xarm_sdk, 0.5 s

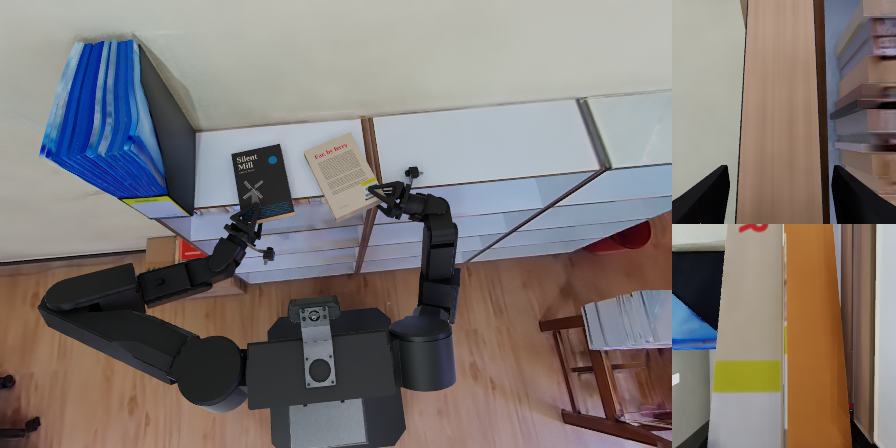R 401 -160 315, 38 92 -1, 0 -1 -100, 51. L 388 142 302, 83 -56 0, 0 0 -100, 52. Camera 31 -38 1212, 31 -2 -95, -9 -100 -1
right.set_servo_cartesian([400.7, -160.5, 315.5, -90.4, -0.1, -22.5])
right.set_gripper_position(430)
left.set_servo_cartesian([388.0, 142.3, 302.3, -89.9, 0.0, -124.1])
left.set_gripper_position(438)

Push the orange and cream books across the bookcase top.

right.set_servo_cartesian([388.5, -129.2, 334.8, -90.2, 0.3, -39.2])
right.set_gripper_position(74)
left.set_servo_cartesian([388.2, 142.3, 302.7, -89.9, 0.0, -124.1])
left.set_gripper_position(441)
